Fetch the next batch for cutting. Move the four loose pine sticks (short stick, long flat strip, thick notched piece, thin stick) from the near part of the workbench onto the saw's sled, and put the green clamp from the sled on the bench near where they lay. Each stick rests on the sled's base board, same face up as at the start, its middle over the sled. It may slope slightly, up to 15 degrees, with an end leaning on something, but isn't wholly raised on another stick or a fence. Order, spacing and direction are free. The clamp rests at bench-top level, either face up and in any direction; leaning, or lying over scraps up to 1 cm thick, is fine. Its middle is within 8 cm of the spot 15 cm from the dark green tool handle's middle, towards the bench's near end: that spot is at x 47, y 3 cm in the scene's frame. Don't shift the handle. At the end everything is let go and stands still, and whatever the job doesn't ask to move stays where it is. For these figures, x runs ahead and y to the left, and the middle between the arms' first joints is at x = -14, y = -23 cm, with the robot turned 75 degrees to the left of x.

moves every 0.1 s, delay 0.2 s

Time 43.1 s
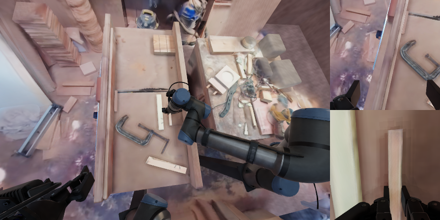C572 R535705301500600500600500507023 L444603229485588544595501531088

R500499500500500500508
R500490500
R500480500
R501460500
R502448500
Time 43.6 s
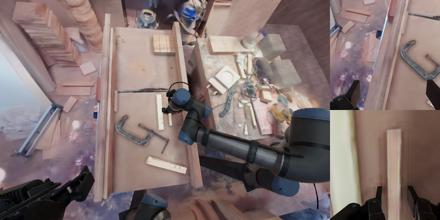C572 R535703301501600499600499507036 L444603229485588544595501531088

R516437501
R529436501
R550449501
R562464500
R573483500500501500500
